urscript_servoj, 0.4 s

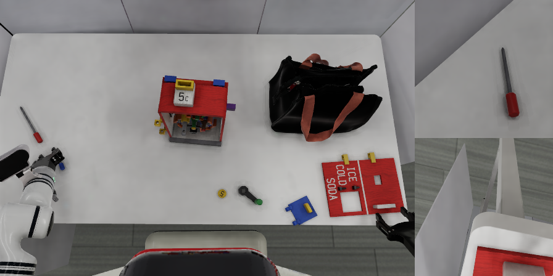R joints -41 81 -99 -72 132 35 71, 148 -487 49, 65 4 -76, -23 96 -14, 59. L joints 16 -112 103 94 7 -48 -49, 319 432 34, 54 35 -76, 53 -85 -1, 32. Camera 147 -11 866, 25 0 -97, -1 -100 0
servoj([-0.7223, 1.4214, -1.7290, -1.2649, 2.3044, 0.6107, 1.2334]) # right
rq_move(4) # right
servoj([0.2764, -1.9502, 1.7907, 1.6426, 0.1302, -0.8388, -0.8605]) # left
rq_move(118) # left

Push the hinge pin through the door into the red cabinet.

servoj([-0.6750, 1.5343, -1.6500, -1.0844, 2.3768, 0.7403, 1.2035]) # right
rq_move(0) # right
servoj([0.2628, -1.9583, 1.8085, 1.5801, 0.2160, -0.7998, -0.9753]) # left
rq_move(119) # left
